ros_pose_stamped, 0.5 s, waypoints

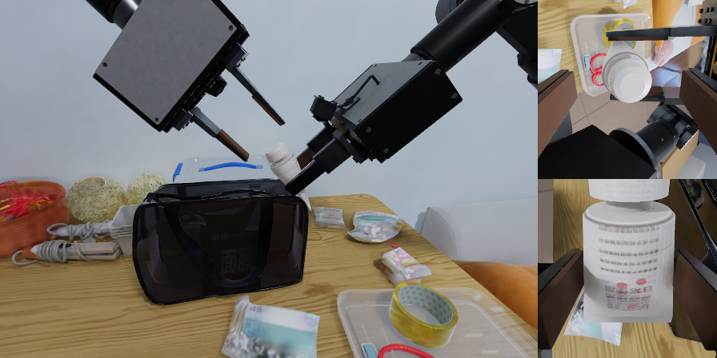R 417 -28 267, 0 71 -71, 100 1 0, 43. L 422 20 319, 2 -72 -70, 1 -70 72, 54. Base. Camera 119 1 389, 92 1 -39, 2 -100 1
right_pose: {position: {x: 0.4171, y: -0.0280, z: 0.2672}, orientation: {x: -0.651, y: -0.655, z: -0.270, w: 0.272}}
right_gripper: {position: 0.0433}
left_pose: {position: {x: 0.4219, y: 0.0198, z: 0.3188}, orientation: {x: 0.921, y: 0.007, z: 0.007, w: 0.389}}
left_gripper: {position: 0.0538}
base: {forward: 0.0000, left: 0.0000, turn_left: 0.000}

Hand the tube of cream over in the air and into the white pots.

right_pose: {position: {x: 0.4172, y: -0.0280, z: 0.2671}, orientation: {x: -0.651, y: -0.655, z: -0.270, w: 0.272}}
right_gripper: {position: 0.0000}
left_pose: {position: {x: 0.4163, y: -0.0136, z: 0.2849}, orientation: {x: 0.921, y: 0.008, z: 0.009, w: 0.389}}
